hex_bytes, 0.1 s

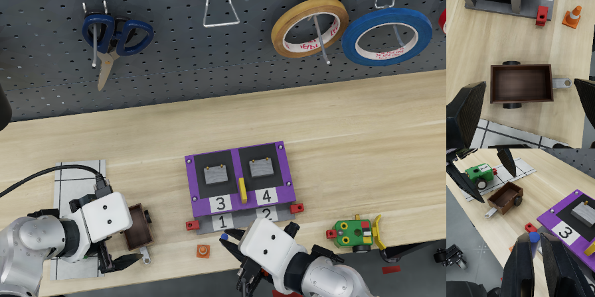R 8 680 118, -77 47 44, 50 1 87, 9. L -142 734 142, 57 79 24, 36 2 -93, 79. Camera 787, 0 94 35, 100 0 0

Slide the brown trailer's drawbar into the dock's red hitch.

800800800800800800FFF7F48068037FF7F87FE082
